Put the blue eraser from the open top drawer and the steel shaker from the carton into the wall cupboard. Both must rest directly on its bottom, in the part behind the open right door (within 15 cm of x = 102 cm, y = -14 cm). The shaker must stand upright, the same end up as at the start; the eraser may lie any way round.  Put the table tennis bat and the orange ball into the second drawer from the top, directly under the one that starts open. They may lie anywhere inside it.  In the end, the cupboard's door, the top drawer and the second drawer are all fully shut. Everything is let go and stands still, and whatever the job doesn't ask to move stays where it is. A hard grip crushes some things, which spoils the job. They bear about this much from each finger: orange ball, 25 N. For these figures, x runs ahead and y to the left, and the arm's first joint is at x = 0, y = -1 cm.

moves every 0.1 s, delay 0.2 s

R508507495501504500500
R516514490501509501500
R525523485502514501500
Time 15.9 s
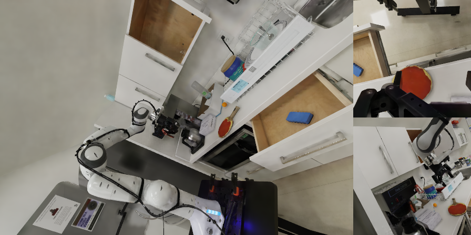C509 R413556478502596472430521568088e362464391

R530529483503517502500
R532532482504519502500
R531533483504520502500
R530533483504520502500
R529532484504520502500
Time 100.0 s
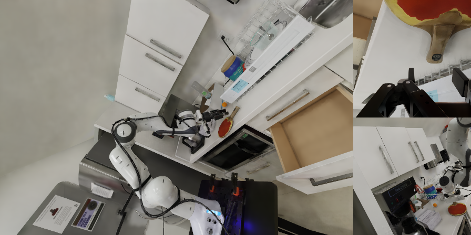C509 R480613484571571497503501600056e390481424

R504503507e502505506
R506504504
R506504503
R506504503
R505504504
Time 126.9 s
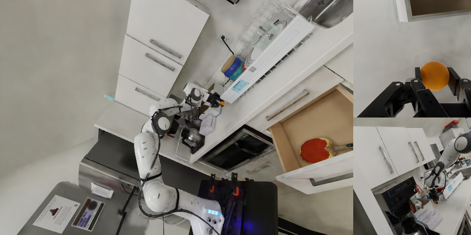C509 R485620531503599513576489564040e418511431

R491488494
R491489493
R491493493
R492499494
R494504497
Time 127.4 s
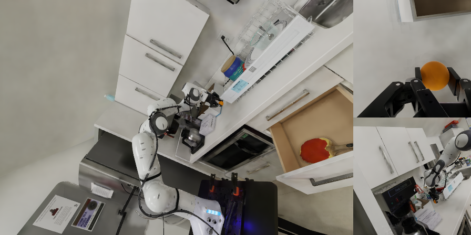C509 R484616530503599515576488564040e418508429

R496505500
R499505502
R501502502
R503501503
R503501503
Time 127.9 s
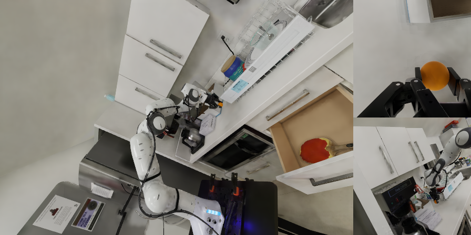C509 R482616529502599514576489564040e417506428

R503501503
R503501503
R503501502
R503501502
R503501502
R502502502
R501502501
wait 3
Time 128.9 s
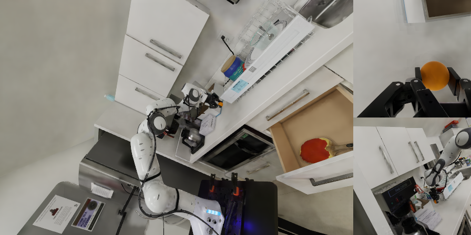C509 R482617529502599515577489563040e417507428

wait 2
R494498490
R489497479
R482496467
R477494455
R473490447
R469488443
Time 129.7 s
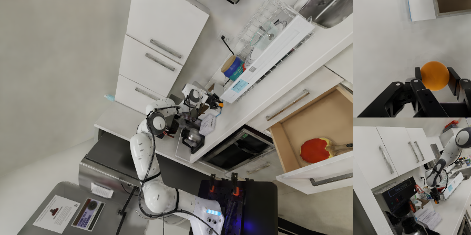C509 R481618525502599515577489563040e417504426

R468487441
R468488440
R471488439499501501500
R474489438
R480490438499503500500
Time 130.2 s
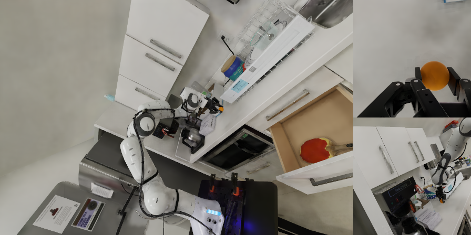C509 R474616509502599514577489563040e413492417

R485490439499504500500
R491491440498505500500
R496491441498506500500
R500492443497507500500
R503493444497507500500
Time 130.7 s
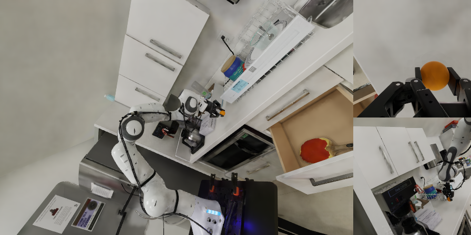C509 R473614491501599512581492558040e408484409

R505494445497507500500
R505494445497507501500
R506494445497507501500
R505494444497508501500
R505494444496508501500
